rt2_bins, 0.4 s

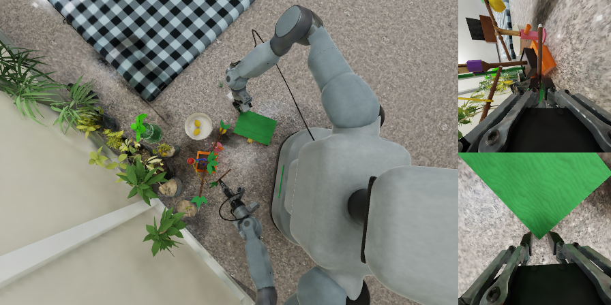R 269 -369 24, -16 22 -96, 79 61 1, 30. L 332 46 113, 61 -61 -51, -39 33 -86, 7. Camera 286 -44 1251, 2 -6 -100, -99 -15 -1

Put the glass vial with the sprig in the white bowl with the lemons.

0 139 112 138 134 124 117 177 128 128 128 128 128 128 255
